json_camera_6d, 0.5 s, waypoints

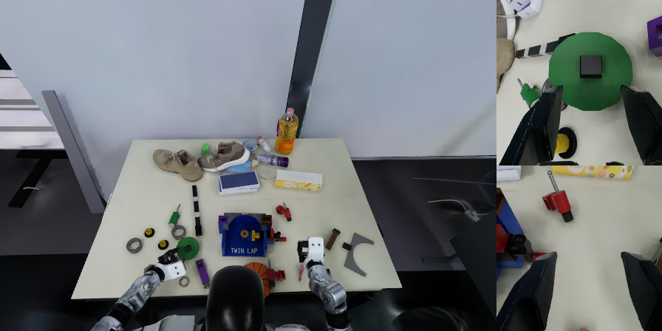R 209 278 906, -4 -38 92, 100 0 4, 49. L -248 330 929, 41 -25 88, 32 94 11, 45. Camera 987, 3 -66 -75
{"right": {"position": [0.209, 0.278, 0.906], "rotation": [0.013, -0.925, -0.381, 0.999, -0.002, 0.038], "gripper": 0.049}, "left": {"position": [-0.248, 0.330, 0.929], "rotation": [0.854, -0.237, -0.464, 0.322, 0.940, 0.113], "gripper": 0.045}}

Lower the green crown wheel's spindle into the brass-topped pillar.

{"right": {"position": [0.209, 0.278, 0.906], "rotation": [0.014, -0.925, -0.380, 0.999, -0.001, 0.039], "gripper": 0.050}, "left": {"position": [-0.229, 0.321, 0.962], "rotation": [0.869, -0.245, -0.430, 0.321, 0.941, 0.112], "gripper": 0.044}}
